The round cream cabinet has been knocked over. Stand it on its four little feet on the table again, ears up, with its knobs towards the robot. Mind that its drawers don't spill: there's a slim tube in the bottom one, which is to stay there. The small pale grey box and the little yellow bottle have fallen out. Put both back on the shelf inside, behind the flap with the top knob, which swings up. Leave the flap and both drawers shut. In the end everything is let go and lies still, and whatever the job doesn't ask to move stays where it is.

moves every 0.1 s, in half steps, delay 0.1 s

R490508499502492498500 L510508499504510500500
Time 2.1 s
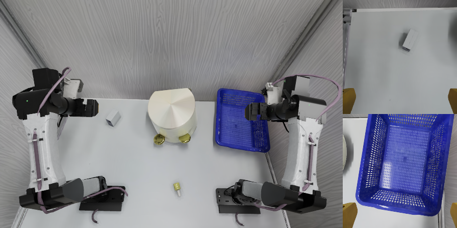C559 R596657344501589546600500500094 L418653345500587549600500498094

R480516498504484496500 L520516500508518501500
R465522493511470491500 L536530503518536504500
R453518488519458488500 L553534505527550506500
R440520481523448484492 L565544504533564507493
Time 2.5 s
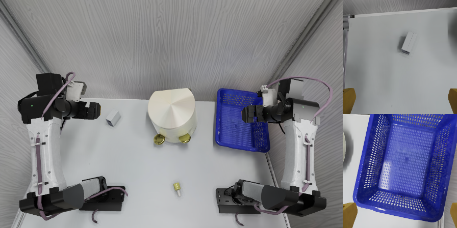C559 R593662345499588547600497507094 L420657346502584554599503490094

R434524482525442482492 L571548506535570509493
R426530478524438480493 L577556505535574511493
R426532476524438480500 L579558505535576511500
R425534474526438480495 L579560503537576513494
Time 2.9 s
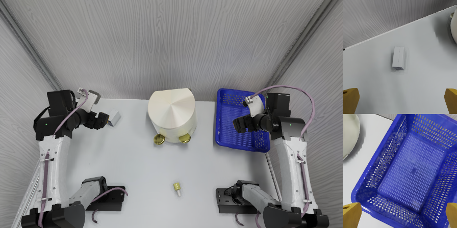C559 R584668343493582557593484534084 L429666349516573567591514462086

R427534474528438479500 L581560503539576513500
R427536474528438477495 L582558499539576513495
R427536474528438477500 L582558497541576514500
R428538476528440477495 L582562493541574514495
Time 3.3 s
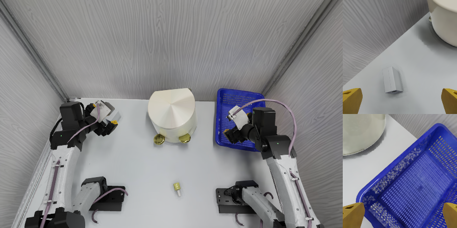C559 R572675340482573566575467557078 L438677351535560572572532438080

R428540476528440477500 L581564487541574514500
R428540476528440479494 L581562481541572514494
R428540476530440479500 L580560477543572514495
R428540478530440479495 L580560471543572512494
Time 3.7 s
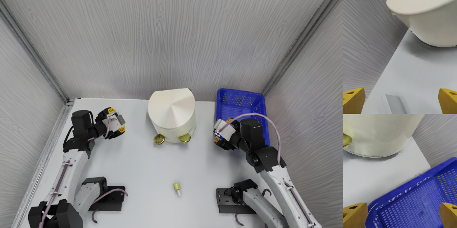C559 R560682337468565569550449570071 L449687352554547570545554429073

R426542478530440479500 L577560465545570512500
R428548480530440477495 L577558457547570512495
R430554480530440477500 L576558451547568514500
R434556480530440475495 L574556447549568512494
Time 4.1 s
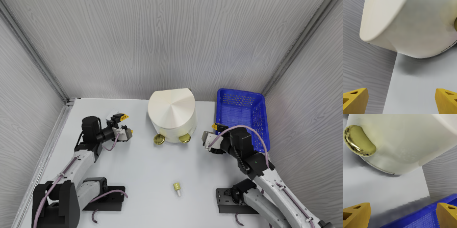C559 R549690336454557568522433571065 L459697350572535560517575436067

R436556479532438475500 L572556446551566512500
R440560481532438475495 L569558440551564512494
R442560481532440475500 L569560436551562512500
R450558480530442475495 L565560438551558510495
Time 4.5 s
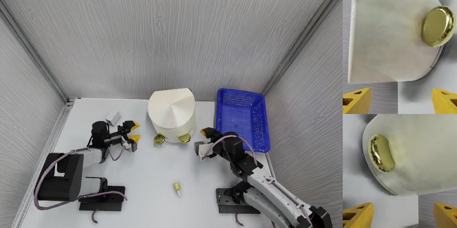C559 R540699335442550564495419559059 L470706345586526544494591459060

R456556482530446475500 L561562438549556508500
R469542485525456482500 L546550448539544507500
R477532486519464484500 L535534459530534503500
R485516487511474491500 L520514472520524500500
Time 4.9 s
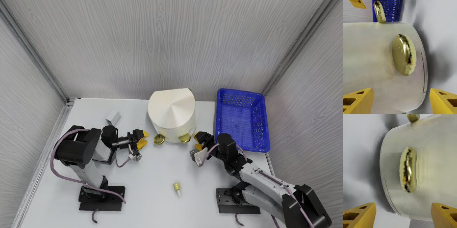C559 R534708335434550556473414544055 L478715339593522528482597485056

R489504489508484497500 L510508479508516499500
R490490495506490501500 L505496492506510499500
R490482501504496504500 L504494498504504498500
R490482503502496504500 L504490502504504498500
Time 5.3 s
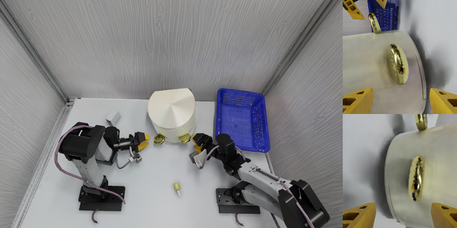C559 R533709334432550554467414538055 L479717337595521525480598491056

R492482503502498504500 L504492500504504498500
R492482505502498504500 L504494500
R492482505502498504500 L504494500
R492482505502498504500 L504494500
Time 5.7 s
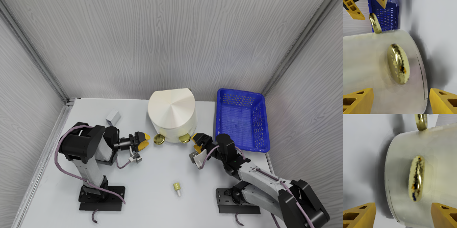C559 R533709334432550554467414538055 L480716337595521525480598492056

R492482505 L504494500
R492482505 L504494500
R492482505502498504500 L504494500
R492482505504498504500 L502494498
R492482505504498504500 L502494498
R492482505502498504500 L502496496
R492482505502498504500 L502496498
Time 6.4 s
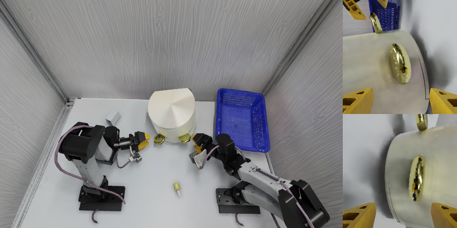C559 R533710334432550554467414538055 L480716338595521524481598493056

R492482505504498504500 L502496498
R492480505505498506500 L502496498
R492482505505498506500 L502496498
R492482505505498506500 L502496498
R494484505 L502496498
R494486503
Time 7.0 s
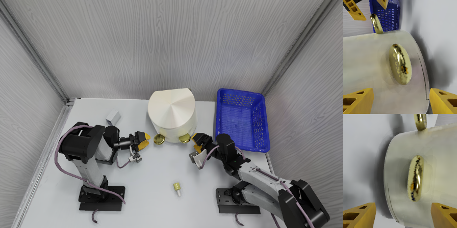C559 R533709334432549554467413538055 L480716338595520524481598493056

R494486503
R492486503
R492486503
R494486503
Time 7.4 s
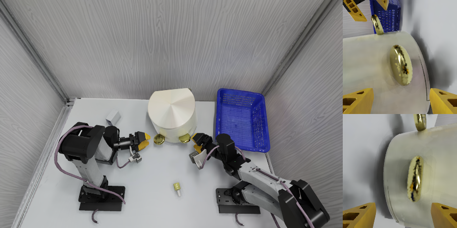C559 R533709334432549554467413538055 L480716337595520523481598493056

R494486503
R494486503
R494486503
R488480503 L502504502498498500500
R480474504 L504508502496496500500
R473466510505500506500 L512508505
R467458517507502507500 L519512506494496501500
R468468521505506508500 L525514514494494501500
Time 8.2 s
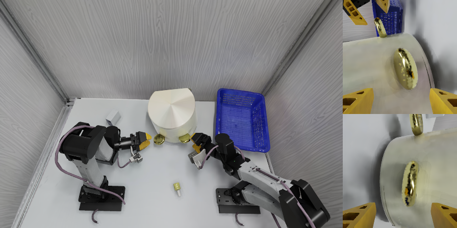C559 R531707334430548553467413536055 L482715337596519522482598496056

R470478521505506506500 L528514522496492500500
R474490520502506504495 L526518522494492501495
R476496522502506504495 L524522520492490501495
R478496524500506504500 L521522516492490501495
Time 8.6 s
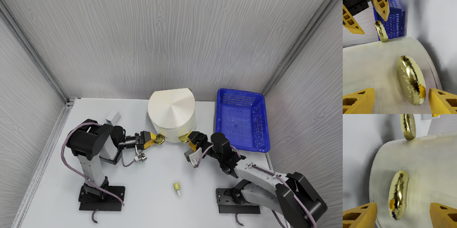C559 R526706336430547554468412535052 L488715338596517521483598499053

R478498524500506504500 L521522516490490501500
R480492520500504504500 L516520517490490503500
R483492518 L509518515492490503500
R487486513 L501518514492490503500
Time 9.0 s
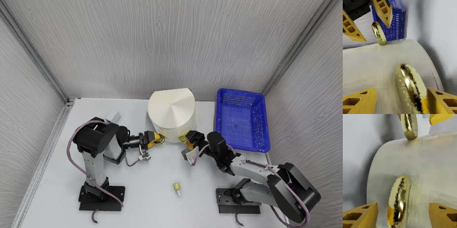C559 R524709338431547555468412536051 L492715339596517521483599498050

R489486511502504504500 L497518510492490503500
R493488507 L495518506492492503500
R497494506500502502500 L494518501492494503500
R500502502 L494518499492496503500
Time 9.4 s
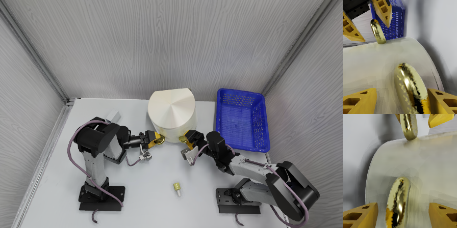C559 R524708338431547555468412535051 L492716340596517522483598498050

R502508500 L494518497492496503500
R504512496498500498500 L493520493492496503500
R507518493 L493520491492496503500
R507518491 L493520491492496503500
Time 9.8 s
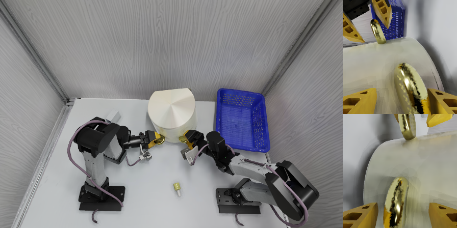C559 R523708338431546555469412535051 L492716340596517522483599498050

R507518491 L493520491492496503500
R505514492 L493520493492496503500
R503514494 L493522493490496503500
R503514494 L493522493490496503500
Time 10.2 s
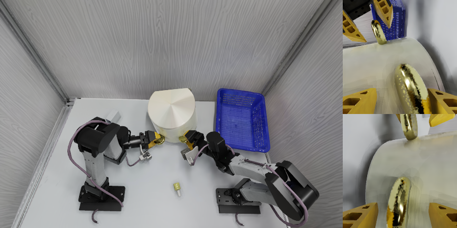C559 R524709338431547555468412535051 L492716339596517522483599498050

R505514494 L493520493490496503500
R505512494 L493520493492496503500
R503512494 L493520493492496503500
R503512494 L493520493490496503500
R503512492 L493520493490496503500
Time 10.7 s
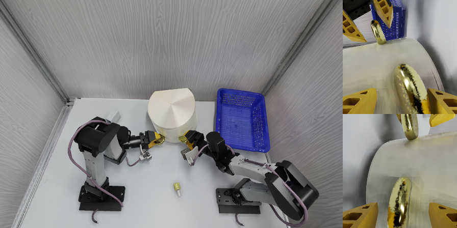C559 R524709338431547555468412535051 L492716339596517522483599498050

R503512492 L493520493490496503500
R503512494 L493520493490496503500
R505512494 L493520493490496503500
R505512494 L493520493490496503500
R503512494 L496516496492496503500
R503512494 L496508500
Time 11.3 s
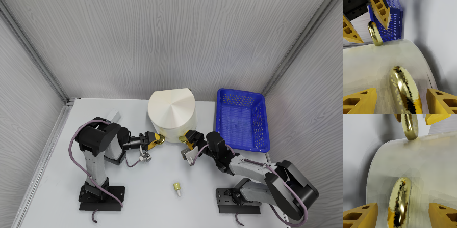C559 R524709338431547555468412535051 L492717338596518522482598495050

R503512494 L498504502
R503512494 L498504502
R503512494 L498504500
R503510494 L498504500
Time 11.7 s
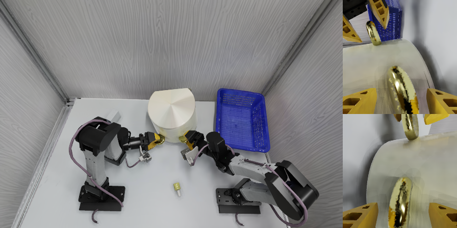C559 R524709338431547555468412535051 L492718338596519522482598495050

R504506496 L498504500
R502504498
hold
hold
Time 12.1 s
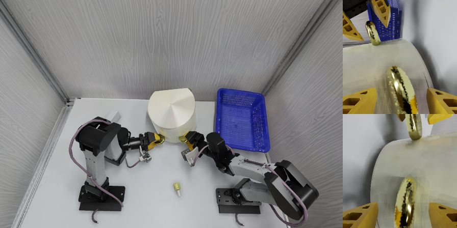C559 R524710337431548555468412536051 L491718338596519522482598494050

hold
hold
hold
hold
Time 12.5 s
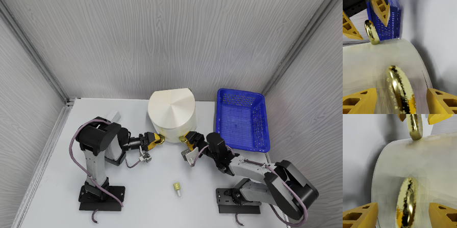C559 R524711337431548555468412536051 L491718338595519523482598494050

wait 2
R498498498
R498498498498500500500 L500498500
R498498500498500500460 L500498500502502500460
R500496500498500500460 L500498500502502500460
R500496502498500500471 L500498500502502500472
R500502498496500498481 L500498502502502500477
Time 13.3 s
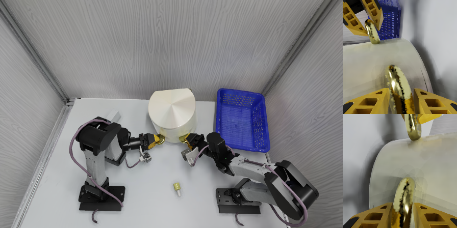C559 R524710337431547555468412535019 L491718338595519523482598493023

R500502498496500498481 L500498500502502500477
R500500498496500498481 L500498502502502500477
R498494498496500500490 L498492498
R498484496496500502490 L497484494500504498490
R494476495491500507490 L494472495496506496490
R489466493487500509490 L490464495492506497490
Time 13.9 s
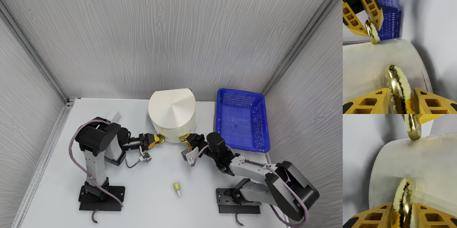C559 R524710337431548555468412536019 L491718338596520522482598492023

R488454495481502514490 L490448495488506495490
R488444495477504516490 L488434495483506493490
R490434501474508520490 L486422499479506492490
R490428505472510523490 L486414503477504488490
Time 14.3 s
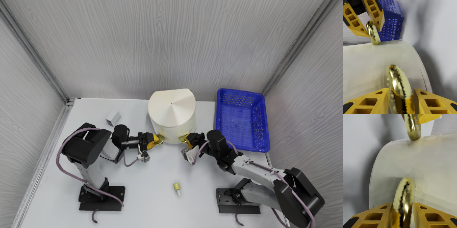C559 R523705335430551550471415545019 L490713336596523517481596480023

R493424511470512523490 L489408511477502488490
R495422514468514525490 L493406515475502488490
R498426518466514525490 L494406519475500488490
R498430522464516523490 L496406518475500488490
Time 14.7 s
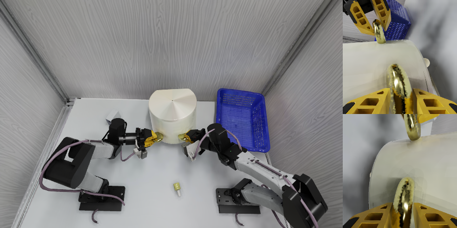C559 R523698336428554544478422559019 L489703336596524513483591463021

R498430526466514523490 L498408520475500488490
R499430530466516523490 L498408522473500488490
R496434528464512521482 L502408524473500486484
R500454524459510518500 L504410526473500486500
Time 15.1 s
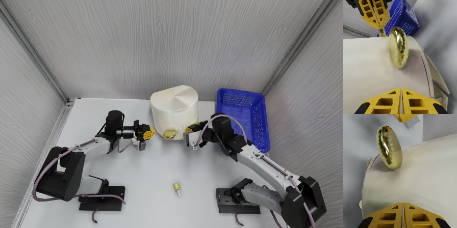C559 R523689339426555540489432573000 L488694339597523511486583447000

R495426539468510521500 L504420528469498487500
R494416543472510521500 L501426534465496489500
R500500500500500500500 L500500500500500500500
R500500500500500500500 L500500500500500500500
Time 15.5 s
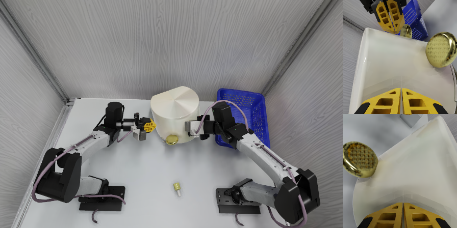C559 R524685343425558532496447585000 L489685343597521510491575434000

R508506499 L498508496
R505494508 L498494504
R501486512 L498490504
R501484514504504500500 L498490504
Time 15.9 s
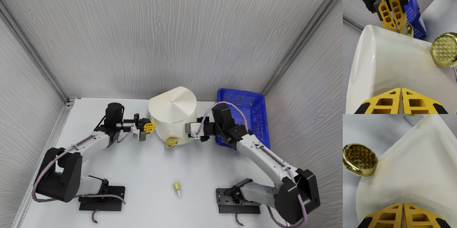C559 R524687341425559530494449586000 L489687343597522510490574434000

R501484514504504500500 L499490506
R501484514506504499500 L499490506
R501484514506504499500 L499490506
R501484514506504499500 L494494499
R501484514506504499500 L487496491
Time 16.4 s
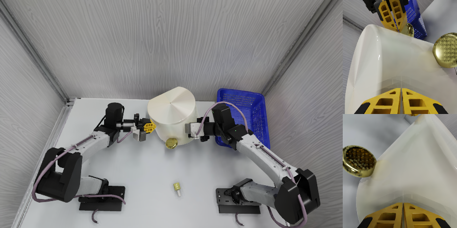C559 R524687341425559529494449586000 L489687343597522510490574433000

R501484514506504499500 L482496479504500500514
R501484514506504499500 L477494472506498501505
R501484514504504500500 L487492461510490503500
R499484514504504500500 L498494456515482507500
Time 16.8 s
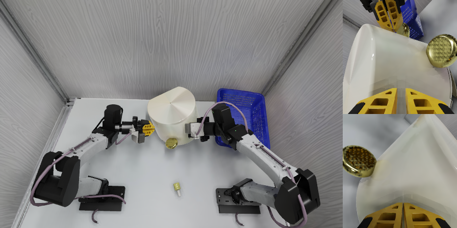C559 R524687341425559530494449586000 L487688340597523511490573432004

R501488510 L510500455515472511509
R501494508 L521508460515464513509
R501494506 L523516470513454513512
R501494506 L523522482511446513507
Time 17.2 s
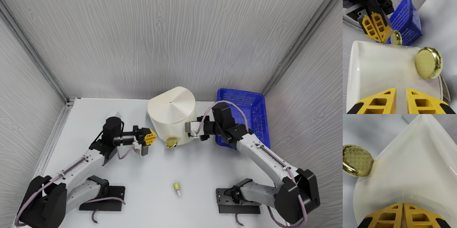C559 R524686342425559531495448585000 L491687329594526521492579439011

R501494506 L517526490511440509510
R501494506 L514524499513436507508
R501494506 L506528501515432507511
R500494504 L502528504517430507508
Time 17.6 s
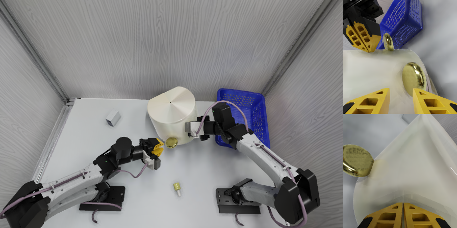C559 R524686342425559531495448585000 L499691320588528538497583445024

R500496504 L495526508520428504512
L487526511524426502508
L475530518526428502511
L466532523528430504508
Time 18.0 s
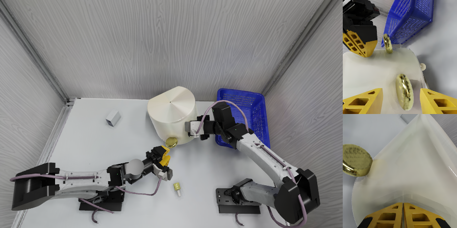C559 R524685343425559532495448585000 L505695314577522560509589456038

L459534536526434502510
L457538542522440502506
L459530536517456507500
L473516532511472507500
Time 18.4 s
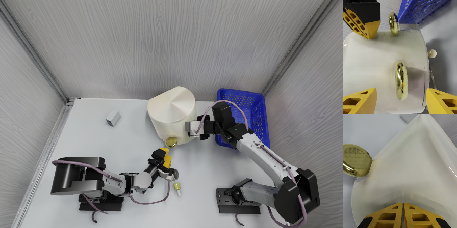C559 R524685343426559532495448585000 L504700317559511580522593471049

L490496529508482499500
L502494526506488497500
L508490525506490497500
L508486521504492496500
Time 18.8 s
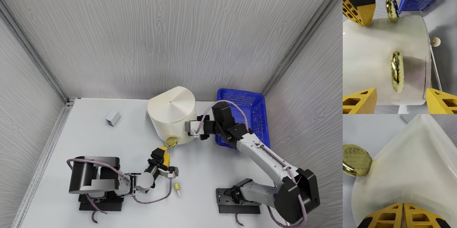C559 R524685343426559532495448585000 L503702320552509585523594475049

L508486519504494496500
L508488519504496496500
L507490515
L507490511
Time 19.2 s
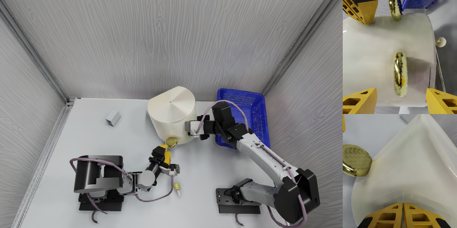C559 R524685343426559532495448585000 L503702322550508586525594477049

L503490506
L498492504502498498500
L498492504
L498494504
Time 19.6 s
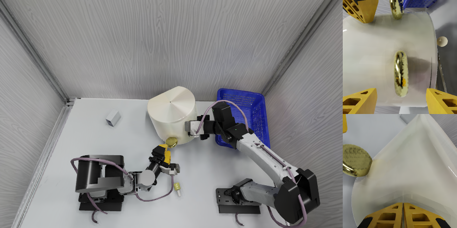C559 R524685343426559532496448585000 L503702322550508586525594477049

L498494504
L498494504
L498494504
L498494504
L498494504
L498494504
L498494504
L498494504
L498494504
L500494502
L500494502
L500494502
L500494502
L500494502
L500494502
L500494502
L500494500
L500494500
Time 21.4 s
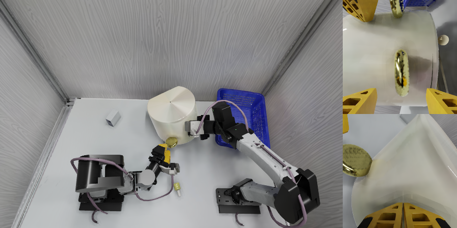C559 R524685343426559532496448585000 L503702323549508587525594477049

L500494500
L502494500
L502494500
L502494500
L502494500
L502496498
L501502494498500500500
L501506494
L501504494
L502502496
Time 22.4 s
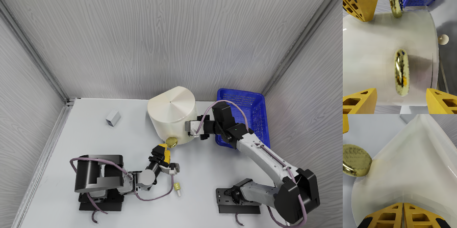C559 R524685343426559532496448585000 L503702323549508587524594477049

L502502496
L502502496
L502502496
L502502496
L502502496
L502502496
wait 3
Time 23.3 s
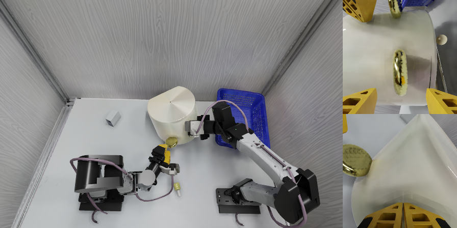C559 R524685343426559532496448585000 L503702322549509587524594477049

hold
hold
L504498504
L509498507500502498500
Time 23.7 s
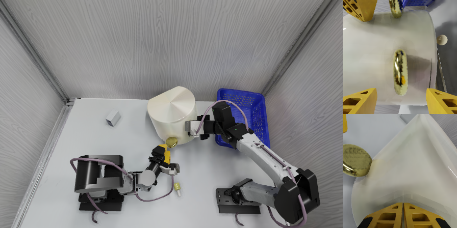C559 R524685343426559532496448585000 L503702322549508587525594477049

L513498513
L516502519
L516504525
L518510527
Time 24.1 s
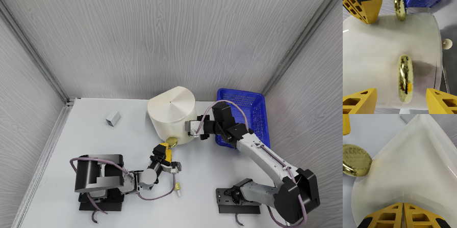C559 R524685343426559532496448585000 L504701324548507587528593477049

L520514526501506506500
L518516523501506508500
L516516517501506508500
L515512515501506508495
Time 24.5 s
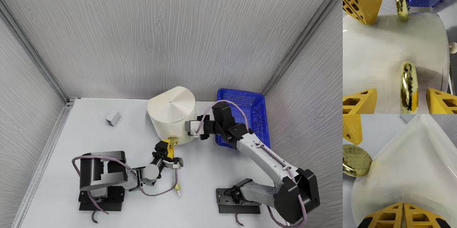C559 R524685343426559532496448585000 L506701328548507588529593477049

L513514515501506508494
L511516515501504508500
L509518513501504510500
L509518511501504510500
